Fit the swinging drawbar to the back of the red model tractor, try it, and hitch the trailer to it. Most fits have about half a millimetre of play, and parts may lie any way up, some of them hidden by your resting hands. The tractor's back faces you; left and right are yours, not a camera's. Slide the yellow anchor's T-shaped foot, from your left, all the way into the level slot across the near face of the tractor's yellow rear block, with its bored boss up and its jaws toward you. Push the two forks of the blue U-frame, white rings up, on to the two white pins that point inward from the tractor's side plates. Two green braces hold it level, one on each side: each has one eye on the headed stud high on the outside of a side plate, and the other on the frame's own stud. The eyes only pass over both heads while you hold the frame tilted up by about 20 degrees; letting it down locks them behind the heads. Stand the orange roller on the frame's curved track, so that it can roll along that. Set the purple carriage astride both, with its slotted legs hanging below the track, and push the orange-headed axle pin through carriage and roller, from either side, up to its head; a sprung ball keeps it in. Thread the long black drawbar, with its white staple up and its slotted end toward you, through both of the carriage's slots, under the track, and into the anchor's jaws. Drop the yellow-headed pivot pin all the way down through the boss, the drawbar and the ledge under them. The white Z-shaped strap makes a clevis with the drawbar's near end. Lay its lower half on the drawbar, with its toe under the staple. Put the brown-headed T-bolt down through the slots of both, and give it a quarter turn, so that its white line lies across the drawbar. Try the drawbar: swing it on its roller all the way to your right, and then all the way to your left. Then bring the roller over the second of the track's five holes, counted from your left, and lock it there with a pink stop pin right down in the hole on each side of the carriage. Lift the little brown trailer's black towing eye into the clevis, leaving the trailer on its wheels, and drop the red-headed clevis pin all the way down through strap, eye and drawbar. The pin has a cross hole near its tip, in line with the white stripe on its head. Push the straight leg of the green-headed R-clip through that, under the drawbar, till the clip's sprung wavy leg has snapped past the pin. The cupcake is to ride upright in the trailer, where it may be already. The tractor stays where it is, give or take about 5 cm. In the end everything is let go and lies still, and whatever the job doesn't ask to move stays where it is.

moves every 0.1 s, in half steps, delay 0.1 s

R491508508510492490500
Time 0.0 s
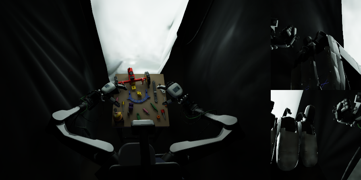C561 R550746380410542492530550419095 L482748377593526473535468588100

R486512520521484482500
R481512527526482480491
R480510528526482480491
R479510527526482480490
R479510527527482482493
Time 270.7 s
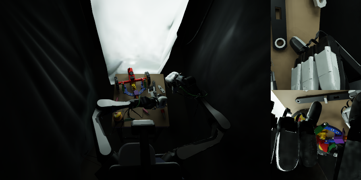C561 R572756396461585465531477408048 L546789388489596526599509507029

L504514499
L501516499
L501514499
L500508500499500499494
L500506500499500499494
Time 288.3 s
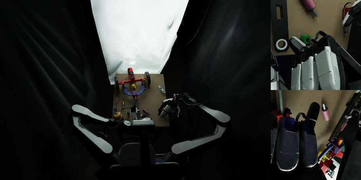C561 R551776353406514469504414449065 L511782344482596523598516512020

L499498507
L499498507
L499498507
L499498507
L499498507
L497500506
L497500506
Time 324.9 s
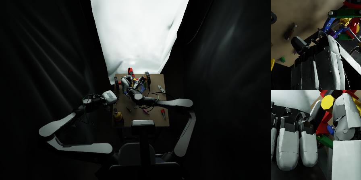C561 R502754414527584547584504445015 L461767367536590475563496578037

R496506513506500492490
R497506514504502493490
R497508514504502493490
R497502508504500496490
R497500503
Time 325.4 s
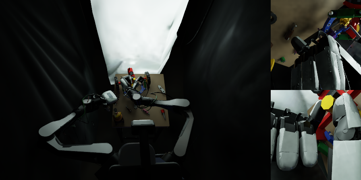C561 R501756416532581550584501445015 L461767367536590475563496578037

hold
R500496503
R500496503
R500496503
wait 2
R496498499493500501490
R489496497484500501490
R487492498489498503490
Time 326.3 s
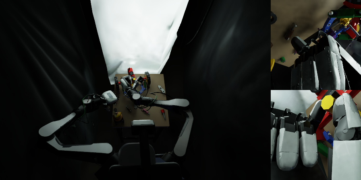C561 R501757416533583545583497445015 L461767367536590475563496578037

R490488501
R497494500
hold
hold
hold
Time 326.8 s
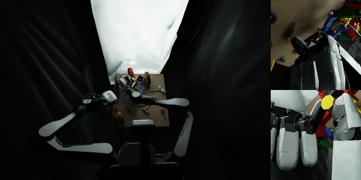C561 R500756416531584544584497446015 L461767367536590475563496578037

R504504501
R508510503499502499490
R511514503
R511514500
R504516499
R500514497
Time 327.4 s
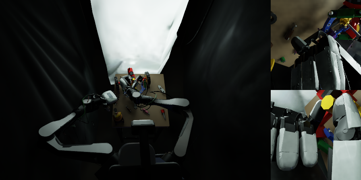C561 R501758416532584544584497445015 L461767367536590475563496578037

R497514497
R499510499
R497508497
R499504499
R497504497
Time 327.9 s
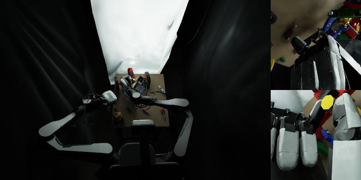C561 R501759416532584544583497445015 L461767367536590475563496578038

R497504497
R499504499
R499504499
R499504499
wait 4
R496496499496498501490
R492492497494498503490
R494500497494500503490
R494506497
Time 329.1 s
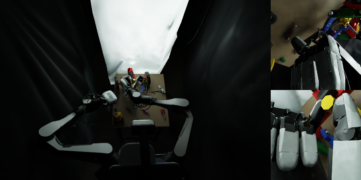C561 R501759417532585542583496445015 L461767367536590475563496578038

R496510496
R494506497
R496506496
R496504496
R496504496
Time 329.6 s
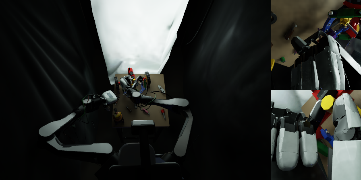C561 R501760416532585542583496445015 L461767367536590475563496578038

R494504497
R494504497
R496504496
R496502496
R496500496
R497500497
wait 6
R503496503497502503490
R504494504494502506490
R504494504494502506490
R503494506497502506490
R503494506497500506490
